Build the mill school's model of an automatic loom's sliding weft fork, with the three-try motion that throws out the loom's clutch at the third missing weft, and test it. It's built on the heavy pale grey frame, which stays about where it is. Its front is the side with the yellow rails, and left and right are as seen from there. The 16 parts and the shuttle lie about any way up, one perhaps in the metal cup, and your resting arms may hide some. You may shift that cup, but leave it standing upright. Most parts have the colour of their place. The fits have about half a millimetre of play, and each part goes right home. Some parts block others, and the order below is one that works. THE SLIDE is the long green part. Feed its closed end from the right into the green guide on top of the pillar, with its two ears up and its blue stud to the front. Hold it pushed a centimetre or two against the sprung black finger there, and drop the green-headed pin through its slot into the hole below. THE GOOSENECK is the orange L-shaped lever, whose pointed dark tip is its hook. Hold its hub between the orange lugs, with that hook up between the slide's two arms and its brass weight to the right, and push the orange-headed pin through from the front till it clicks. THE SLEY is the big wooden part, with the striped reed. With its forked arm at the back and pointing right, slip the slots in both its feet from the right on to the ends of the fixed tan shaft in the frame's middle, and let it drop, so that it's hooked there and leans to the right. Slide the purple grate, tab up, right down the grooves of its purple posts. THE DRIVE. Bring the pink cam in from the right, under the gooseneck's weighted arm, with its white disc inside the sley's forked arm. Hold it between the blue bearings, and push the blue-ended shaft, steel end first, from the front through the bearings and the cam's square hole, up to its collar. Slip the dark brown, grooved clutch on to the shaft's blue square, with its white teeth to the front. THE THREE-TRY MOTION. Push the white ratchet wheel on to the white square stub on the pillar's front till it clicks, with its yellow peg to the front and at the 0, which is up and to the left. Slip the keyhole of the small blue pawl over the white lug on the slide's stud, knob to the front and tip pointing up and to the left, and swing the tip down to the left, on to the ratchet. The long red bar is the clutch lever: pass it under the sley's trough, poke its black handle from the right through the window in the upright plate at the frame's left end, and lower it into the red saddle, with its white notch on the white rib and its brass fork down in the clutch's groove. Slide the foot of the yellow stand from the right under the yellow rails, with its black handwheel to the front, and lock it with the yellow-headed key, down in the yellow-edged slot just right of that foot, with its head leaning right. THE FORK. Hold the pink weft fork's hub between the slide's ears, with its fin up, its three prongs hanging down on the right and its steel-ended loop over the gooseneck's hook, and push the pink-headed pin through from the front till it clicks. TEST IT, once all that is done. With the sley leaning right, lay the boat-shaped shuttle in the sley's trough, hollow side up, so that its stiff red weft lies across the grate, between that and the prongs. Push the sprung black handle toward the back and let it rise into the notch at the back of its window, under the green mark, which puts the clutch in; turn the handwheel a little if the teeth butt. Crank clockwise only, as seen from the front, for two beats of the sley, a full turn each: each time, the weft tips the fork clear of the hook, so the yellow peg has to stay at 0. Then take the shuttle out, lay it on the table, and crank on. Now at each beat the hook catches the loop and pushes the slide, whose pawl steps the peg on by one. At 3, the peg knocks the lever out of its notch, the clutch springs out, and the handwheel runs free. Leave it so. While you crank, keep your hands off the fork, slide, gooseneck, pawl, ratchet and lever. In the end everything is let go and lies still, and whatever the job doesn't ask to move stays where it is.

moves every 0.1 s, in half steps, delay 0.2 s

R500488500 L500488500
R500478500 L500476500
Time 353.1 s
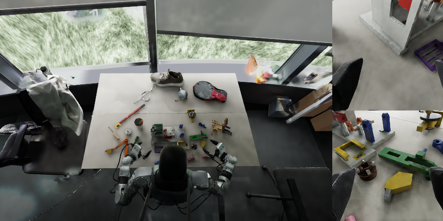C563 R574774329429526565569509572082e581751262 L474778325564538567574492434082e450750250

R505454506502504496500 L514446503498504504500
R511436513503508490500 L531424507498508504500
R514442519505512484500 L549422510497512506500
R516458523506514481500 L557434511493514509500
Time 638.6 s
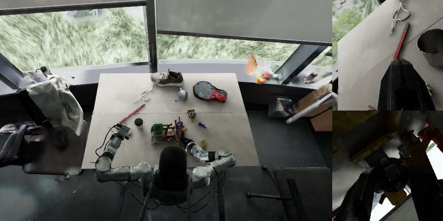C563 R533777341453554570421439494037e586723297 L443749353521541589577549459000e434705276

R502500498500500500514
R502500498500500500510
R502500498500500500507
R502504496
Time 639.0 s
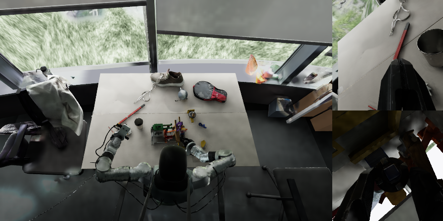C563 R533777341453553571421439493046e586723297 L443749353521541589577549459000e434705276

R502504496
R502504498
R500502498
hold
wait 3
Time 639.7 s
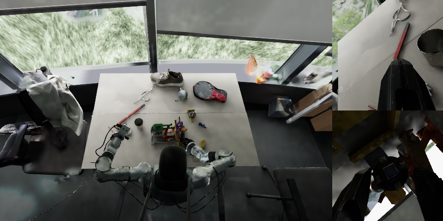C563 R533777341453553570421439493046e586722296 L443749353521541589577549459000e434706277

R507494491 L495518494501500490500
R512488483 L493534487500498480500
R520478474498502504500 L484554475501494470529
R523472470499504510500 L477562470503492464529
R516478476499504508500 L480544476503494472519
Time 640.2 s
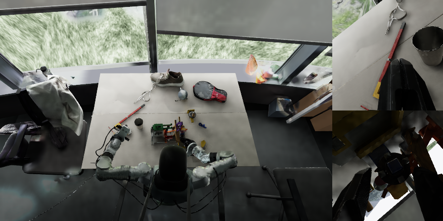C563 R536775339454554571421439495046e588721294 L443755351526540588581541458009e434708280

R517484486495510516500 L474538476505492471500
R524484494492516525500 L471548470505490469500
R528488497492516523500 L476542476504492476500
R522486502492516525500 L468534479508490477500
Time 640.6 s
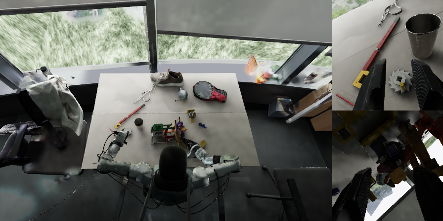C563 R540772336454551572425434499046e590717289 L442764347531535588588525459027e434714286

R526486504491520529500 L468544477507492471500
R524490504492518523500 L472538480506492477500e497564472
R525488506492520527500 L473514511512490483500
R531486507493522531500 L490514527510496483500
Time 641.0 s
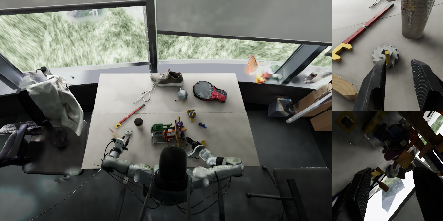C563 R545769336455548575438423512046e592714284 L438778339533530589593505464027e434728288

R543486510489528533500 L491518515505496488500
R541486510489528535500 L485498513
R541484512489530537500 L491494507
R541482514489530537500 L494502499
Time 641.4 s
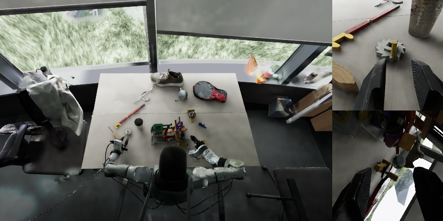C563 R551766338457544579456414524046e592711280 L438779343533521592594499466027e435736284

R543482514489530537500 L496504496
R543480514489528537500 L495504494e496500482
R541480514491528537500 L495504494e496500480
R544480516491530537500
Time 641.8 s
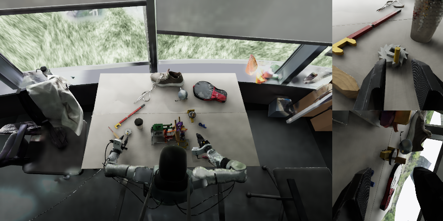C563 R558763339462542583477409535046e592709277 L437779343533521592594499467027e435736283

R544480516491530537500 L505494508
R546478516491530535500
R546478518493530535500 L500504496
R546478516491530537500 L500504496
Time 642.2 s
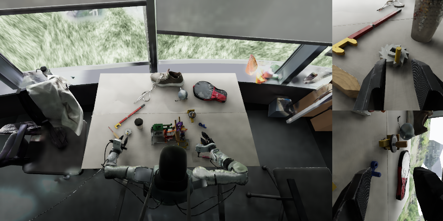C563 R565760341468540586506410544046e592707274 L437779343533521592594500466027e435736281

R548478516491532537500 Le498504480
R548476516491532537500 Le498504480
R548478518493532535500 L500496504
R548476518493532535500 L499492508
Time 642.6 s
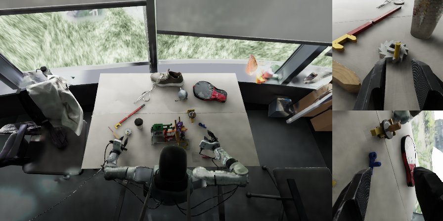C563 R572758343475540588533418547046e592706273 L437780341533523592594499466027e435736280

R550476518493532537500
R550474516493532537500 L498502496
R548476516493530535500 L498502496
R543478514495526529500
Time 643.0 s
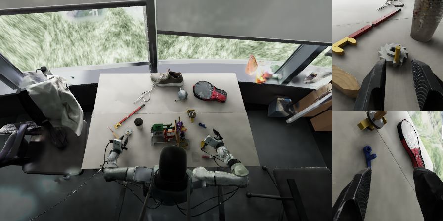C563 R580755345482542589557430544046e592705271 L437779343533521592594499466027e435737279

R537480513496522522500
R527482510501516514500
R525484510501514512500 Le501504488
R525486508499512510500 Le501504488
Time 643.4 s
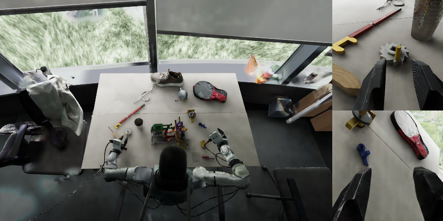C563 R585753346486543589571442539046e592705270 L437779342533522592594500466027e435737279

R529484509499514512500
R529484509499516512500 L500496504
R529484509499516512500
R523486508501512510500
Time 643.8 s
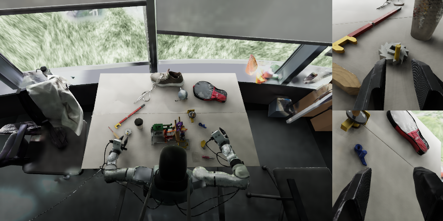C563 R587753346488545589577448536046e592704270 L437779342533522592594499466027e435737278

R519488506502508504500
R515488507504506502500
R511488507
R511488507
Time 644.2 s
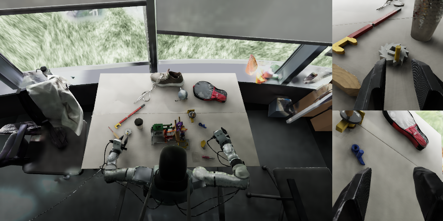C563 R589752347490545589581452534046e591704270 L437779342533522592594500466027e435737278

R511490507
R511492505
R506494503
R502496502
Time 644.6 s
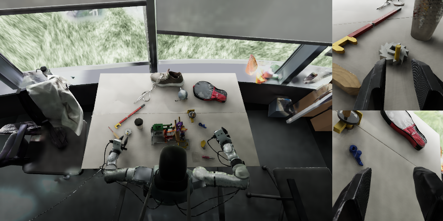C563 R590751347491545589581451533046e591704270 L437779342533522592594500466027e435737278

hold
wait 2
L503504512500500502500
L504506522
L504506518
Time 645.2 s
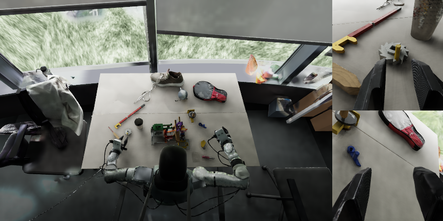C563 R590751348491544590581451532046e591704270 L437779343533522592594499466027e435738278

L501506516
L503504516
L506504520
L506504518
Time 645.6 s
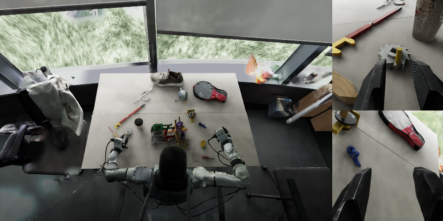C563 R590751348492544590581451532046e591704270 L438780346533522592594500466027e436739279

L503504514
L503502514
L503502516
L503500514
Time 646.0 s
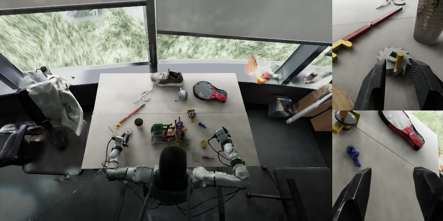C563 R590751348492544590581451532046e591704270 L439781348533522592594500466027e436740281

L501500508
L500500504
L502498504
L502498504
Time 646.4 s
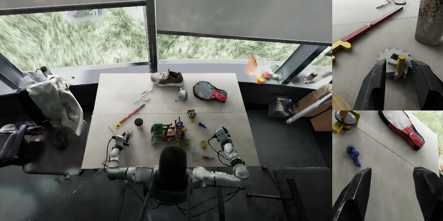C563 R590751348492544590581451532046e591704270 L439782350533523592594500467027e437741282

hold
hold
hold
hold
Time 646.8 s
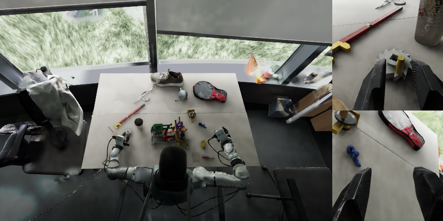C563 R590751348492544590581451532046e591704270 L439782350533522592594500466027e437741282

L498496500
L498494498
L500496498
hold
L498500498500500500472
L498500498500502500472
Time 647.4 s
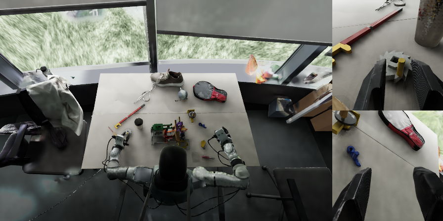C563 R590751348492544590581451532046e591704270 L439781350533522592594500466027e437740282

L498500498500500500486
L498500500500500500495
L500500500500500500495
L500500500500500500495
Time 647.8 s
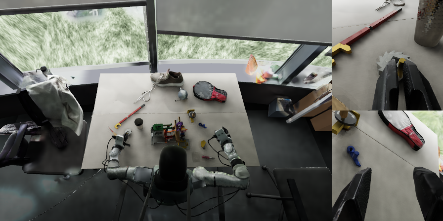C563 R590751348492544590581451532046e591704270 L439781350534522592594501465006e436740282

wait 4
L500486500
L500474500
L511442493500510500494
L521416486502516500494
L538408474504530498494
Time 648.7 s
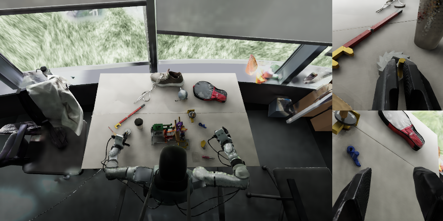C563 R590751348492544590581451532046e591704270 L439777349535523591593501464006e435735281

L551412467507538493494
L553426463510542495494
L553434463512542497494
L551446463514542499494
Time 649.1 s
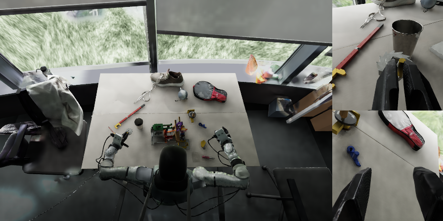C563 R590751348492544590581451532046e591704270 L445762343553522582584502445007e432722280

L547450462514542503494
L545458462514542505494
L545462462515542507494
L543468462515540509494
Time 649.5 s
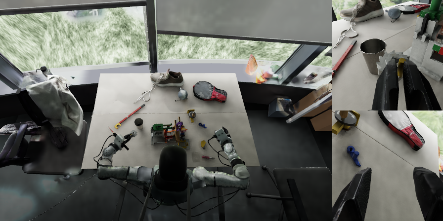C563 R590751348492544590581451532046e591704270 L454754336573517566566507425007e432717280

L543472460515542513494
L543476462515542513494
L543480464515542513494
L541482466517542514494
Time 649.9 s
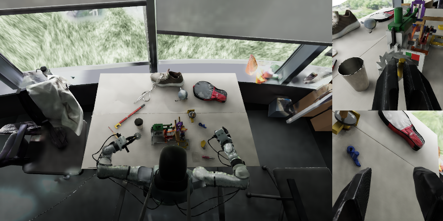C563 R590751348492544590581451532046e591704270 L462748330586516547545517412007e432714281

L539486466520540516494
L537488468520540518494
L537490470522538518494
L536494473522536520494
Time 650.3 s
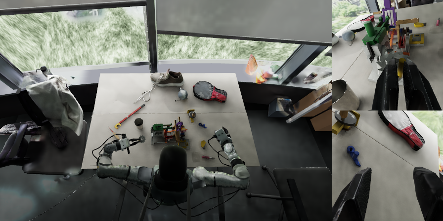C563 R590751348492544590581451532046e591704270 L469746324594521527520529407007e433712282

L534498475522536520494
L532500477524536522494
L532502481524534522494
L531506483524532524494
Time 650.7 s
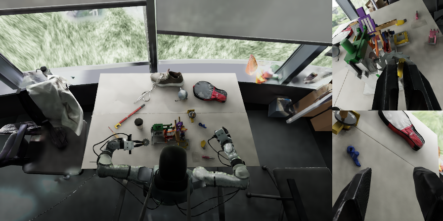C563 R590751348492544590581451532046e591704270 L475745320595530509495543410007e433711282

L529508487526530524494
L527510489526528526494
L527512491526526526494
L526514496528526526494
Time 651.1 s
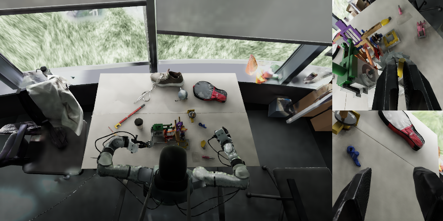C563 R590751348492544590581451532046e591704270 L480747317590543497472553420007e434710283

L526514500530526525494
L524516504532524525494
L524518504532522525494
L523520508532520525494
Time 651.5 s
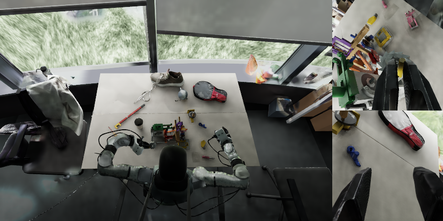C563 R590751348492544590581451532046e591704270 L485750316581558491451559436007e434711284

L523520512532518525494e496528504
L522522516534516525494e497534506
L520520522538514525494
L519520528541514526494
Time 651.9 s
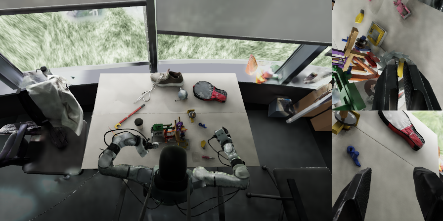C563 R590751348492544590581451532046e591704270 L489755316570571493435560453007e433714285

L518522526539514527494
L515526529539512527494
L513530531537510527494
L509530531538508525494
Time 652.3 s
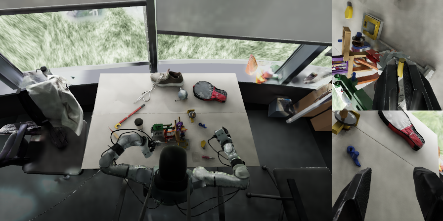C563 R590751348492544590581451532046e591704270 L492759320558581506422557474006e433720288

L503528530538506525494
L500516520528504516494
L502506522517502509494
L502502524510502503494
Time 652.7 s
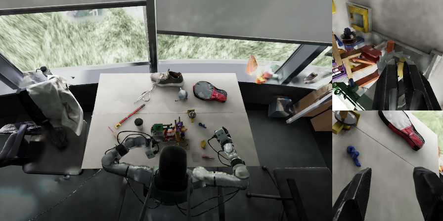C563 R590751348492544590581451532046e591704270 L493764324547586520414549489006e434724290

L502502526508502503494
L500502522506502503494
L502500520506502501494
L502498518506502501494
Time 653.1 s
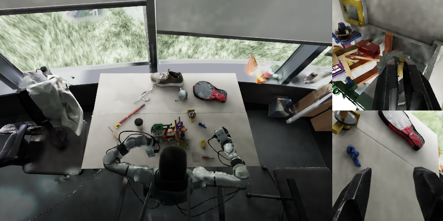C563 R590751348492544590581451532046e591704270 L493765328545586523412548492007e435726292

L502498518506502501494
L503498516506502501494
L503496512
L505494508
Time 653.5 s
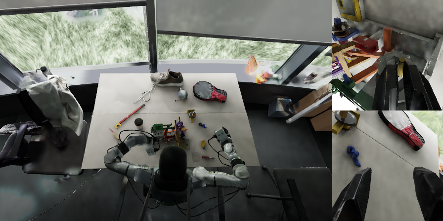C563 R590751348492544590581451532046e591704270 L492766330544587525412546493007e436727293

L504494504
L504494504
L504494504
L506494503
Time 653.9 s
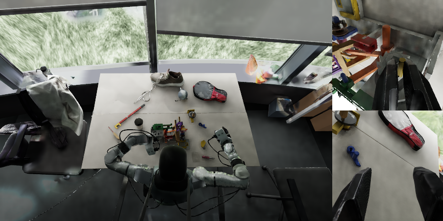C563 R590751348492544590581451532046e591704270 L492766331543587525411546493007e436728294

L504494504
L504496502
hold
hold
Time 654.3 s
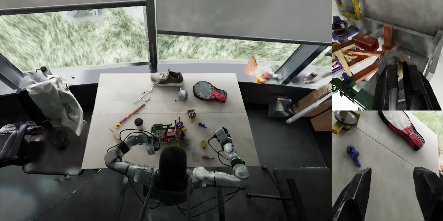C563 R590751348492544590581451532046e591704270 L493766331543586525412546494007e436728294

L500498504502498502494
L499498508502498504494
L499500508503498506494
L499502508503498506494
L497504506
L499504506
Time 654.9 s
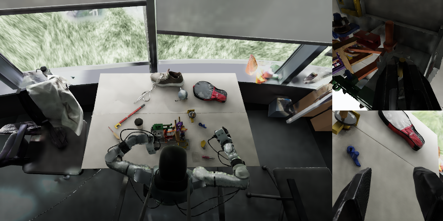C563 R590751348492544590581451532046e591704270 L493765332542587528411545495007e437728295

L498504504
L497502506
L497502506
L497502508
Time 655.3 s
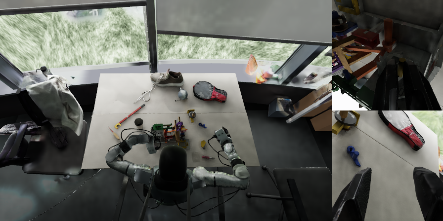C563 R590751348492544590581451532046e591704270 L493765333541587528410544495007e437729295

L499500510
L499500512
L499500514
L499500512
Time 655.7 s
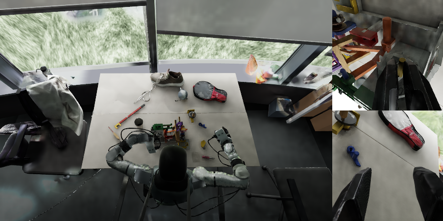C563 R590751348492544590581451532046e591704270 L493766334540587528410543494007e438729296

L499500514
L499500512
L499500510
L501500508
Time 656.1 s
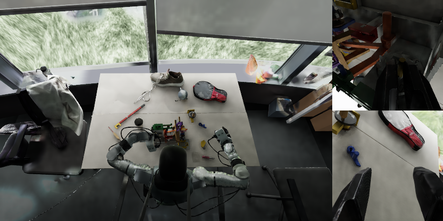C563 R590751348492544590581451532046e591704270 L492766336540587528410543495007e438729297

L499498508
L497498510502498500494
L499498510
L499498508
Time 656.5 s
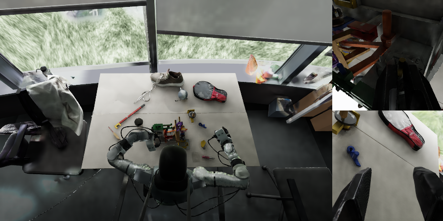C563 R590751348492544590581451532046e591704270 L492766337540587527410543496007e439729298

L500500500500500500494
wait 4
L498500504498496500494
L499500506502494500494
L499500506506494499494
L499500508506498499494
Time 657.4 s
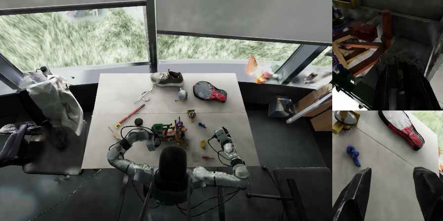C563 R590751348492544590581451532046e591704270 L492766337540587527410543496006e439729298

L497500508506504501494
L497500508500506500494
L499500508494506499494
L501500508492500497494
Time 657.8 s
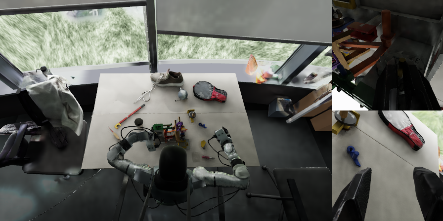C563 R590751348492544590581451532046e591704270 L492766337540587528409542499006e439729298

L501500506490492497494
L502500502496486498494
L500500502500484498494
L500500502506488499494
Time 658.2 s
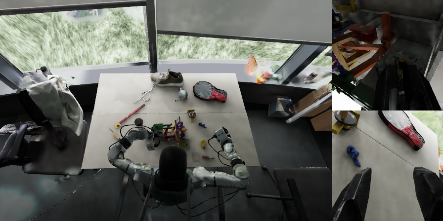C563 R590751348492544590581451532046e591704270 L492766337541588524409542497006e439729299

L498500504510494501494
L499500506510502501494
L497500508508508499494
L497500510500508500494
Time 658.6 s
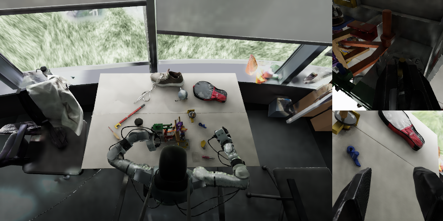C563 R590751348492544590581451532046e591704270 L492766337539587529410543495006e439729298

L499500510494506499494
L499500508492498499494
L501500506494490497494
L500500504498490498495
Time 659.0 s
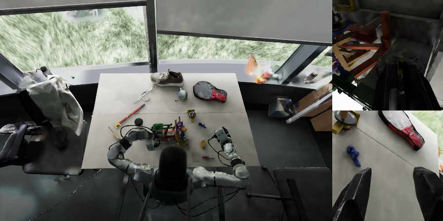C563 R590751348492544590581451532046e591704270 L492766337541588525409542500006e439729299

L500500504502490498494
L500500504502494498495
L500500504
L499500506
